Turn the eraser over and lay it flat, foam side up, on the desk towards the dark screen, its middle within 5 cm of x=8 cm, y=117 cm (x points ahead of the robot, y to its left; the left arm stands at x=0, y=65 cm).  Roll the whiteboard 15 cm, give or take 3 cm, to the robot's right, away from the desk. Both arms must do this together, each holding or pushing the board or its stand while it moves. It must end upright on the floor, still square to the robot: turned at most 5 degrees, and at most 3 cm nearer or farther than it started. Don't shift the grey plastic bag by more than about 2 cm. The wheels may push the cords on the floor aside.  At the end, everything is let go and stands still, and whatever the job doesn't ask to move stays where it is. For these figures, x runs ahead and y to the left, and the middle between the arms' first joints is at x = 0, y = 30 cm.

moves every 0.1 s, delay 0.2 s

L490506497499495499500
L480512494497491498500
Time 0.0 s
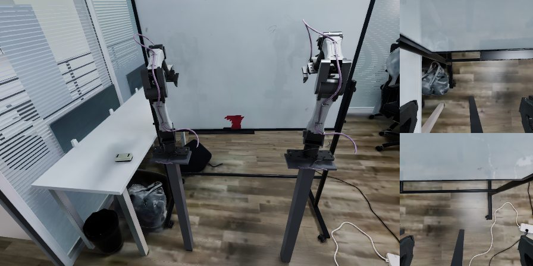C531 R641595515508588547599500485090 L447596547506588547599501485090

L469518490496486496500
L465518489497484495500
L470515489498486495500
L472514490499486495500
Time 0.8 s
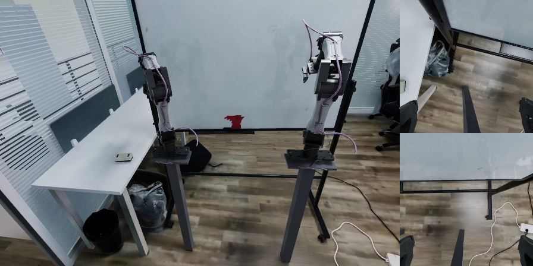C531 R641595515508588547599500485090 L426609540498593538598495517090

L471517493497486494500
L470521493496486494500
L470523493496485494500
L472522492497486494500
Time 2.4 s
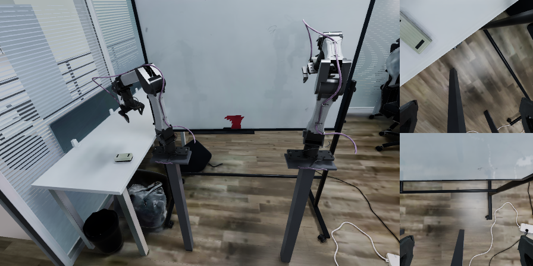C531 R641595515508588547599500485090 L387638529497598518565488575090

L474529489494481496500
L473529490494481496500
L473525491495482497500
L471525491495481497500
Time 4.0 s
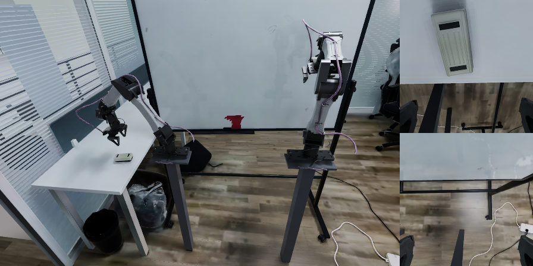C531 R641595515508588547599500485090 L360671521505600503510496599090

L494507493497493497500
L495507493497493497500
L496508492496493496500
L497506494497495497500
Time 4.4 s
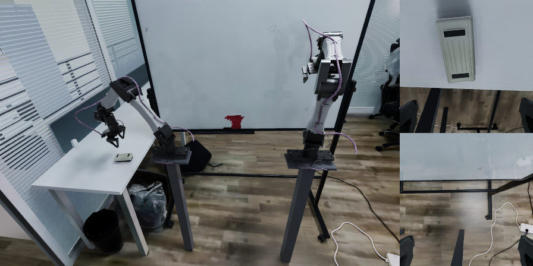C531 R641595515508588547599500485090 L358673520506600502505498600090

L499504495497496497500
L502502494497497497500
L502501494497498497500
L502501494497498497500
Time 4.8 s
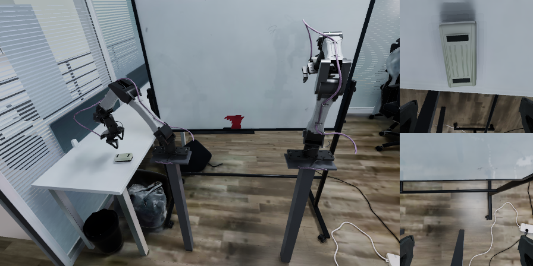C531 R641595515508588547599500485090 L356674520506600502502498600090

L502501494497498497500
L503501494497498497500
L504501495498499497500
L504501497
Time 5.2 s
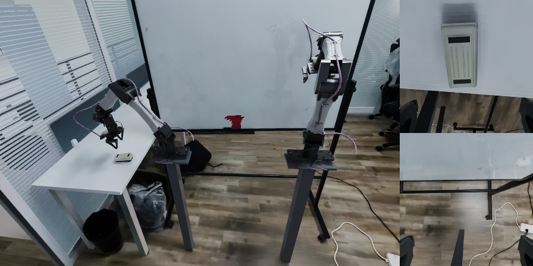C531 R641595515508588547599500485090 L356674519507600501501499600090

L502500499
hold
hold
hold
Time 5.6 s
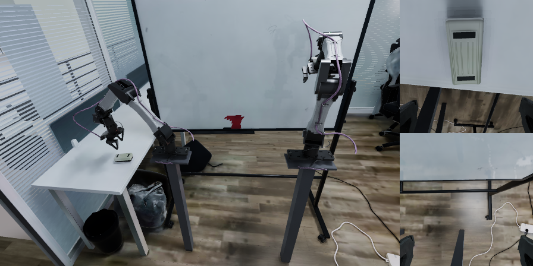C531 R641595515508588547599500485090 L357674518509600499500501600090

hold
L495513500500500496500
L490525499500499491500
L486537498501499487500
L489541496501499484500
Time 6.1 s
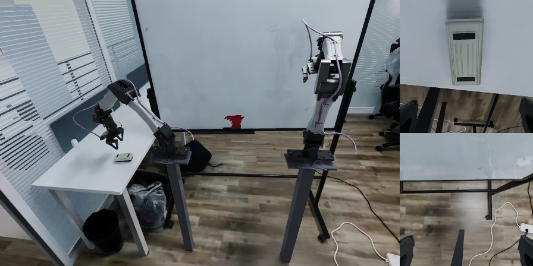C531 R641595515508588547599500485090 L354677518511599499499502600090

L493538497502501482500
L499523500502502486500
L504518501502502487500
L509514501502502487500
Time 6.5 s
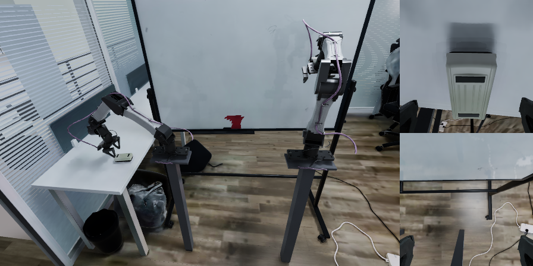C531 R641595515508588547599500485090 L347692517524597498497502600090

L505516502503502488500
L507517499502501488500
L511512498502501489500
L512508499502501491500
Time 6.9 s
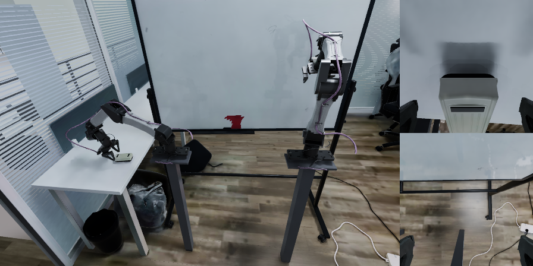C531 R641595515508588547599500485090 L345698517531595499498502600090

L511505501502501492500
L509506502502501493500
L508508502502501493500
L510508501502501493500
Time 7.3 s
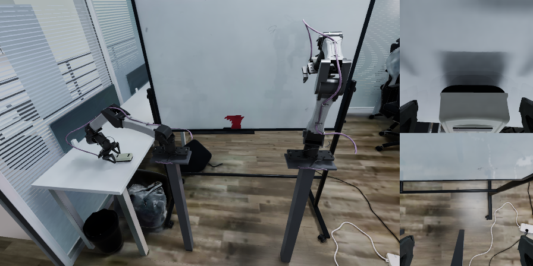C531 R641595515508588547599500485090 L346701517535594499498502600090

L510508500502501493500
L510504500502501494500
L509501500502501495495
L509499501502501495495
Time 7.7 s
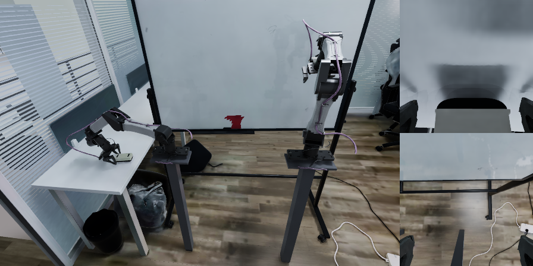C531 R641595515508588547599500485090 L346704517538592499498502600090

L508499501502501496492
L507499502502501496492
L508499501502501496492
L507500501502500496492
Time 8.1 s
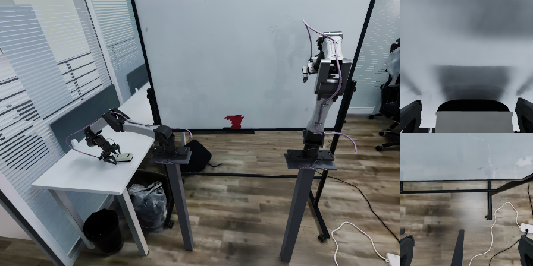C531 R641595515508588547599500485090 L347704517539592499498502600079

L505500501501500497492
L503501500500500498492
L501500500500500500492
L499499500500500500492
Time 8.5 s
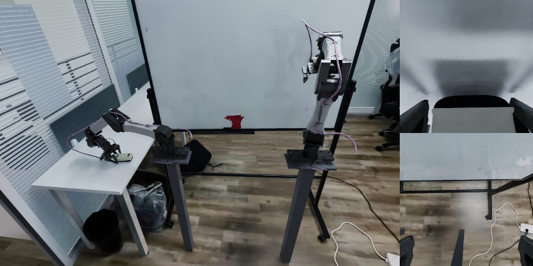C531 R641595515508588547599500485090 L348704517542591500499501600067

L499499500500500501492
L499498500500500501492
L499499500500500501492
L498498500500500501492
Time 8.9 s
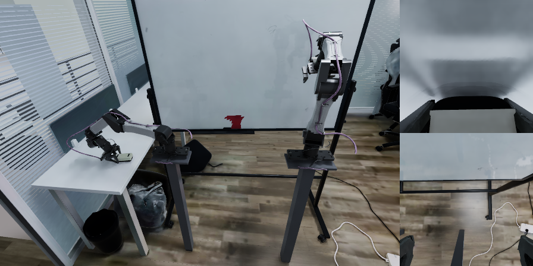C531 R641595515508588547599500485090 L349704517543590500499501600055

L497498501500500501492
L497498501500500501495
L497498501500500501495
L497498501500500501506
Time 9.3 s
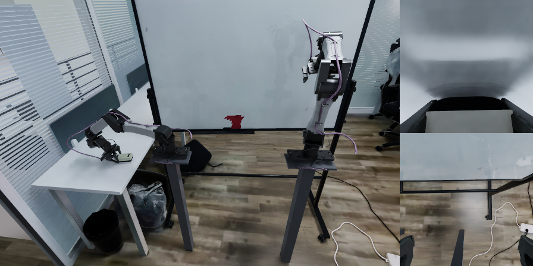C531 R641595515508588547599500485090 L349704517543590500499501600054

L497498501
L498498501
L499499500
hold
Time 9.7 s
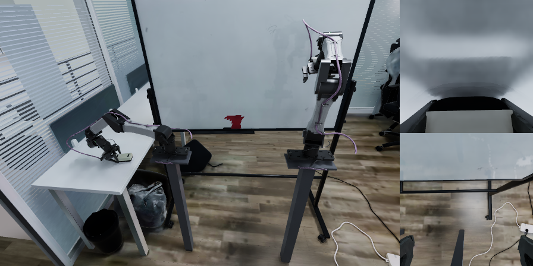C531 R641595515508588547599500485090 L348704517542591500499501600054

hold
L500491500500500505500
L499483500500500510500
L493471500499499519500
L477463503499498529500
